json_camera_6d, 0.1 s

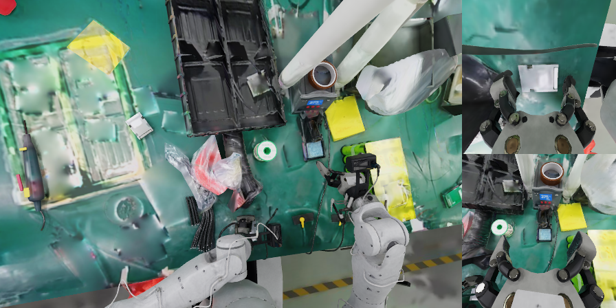R 311 10 826, -21 -78 59, 98 -16 14, 120. L 60 267 970, 25 -1 97, 9 100 -1, 94. Camera 965, 16 -2 -99
{"right": {"position": [0.311, 0.010, 0.826], "rotation": [0.019, -0.607, -0.794, 0.977, -0.157, 0.143], "gripper": 0.120}, "left": {"position": [0.060, 0.267, 0.970], "rotation": [0.964, -0.089, -0.251, 0.089, 0.996, -0.012], "gripper": 0.094}}

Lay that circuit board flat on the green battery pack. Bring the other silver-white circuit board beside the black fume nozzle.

{"right": {"position": [0.311, 0.010, 0.826], "rotation": [0.019, -0.607, -0.794, 0.977, -0.157, 0.143], "gripper": 0.120}, "left": {"position": [0.055, 0.267, 0.958], "rotation": [0.965, -0.103, -0.242, 0.104, 0.995, -0.010], "gripper": 0.095}}
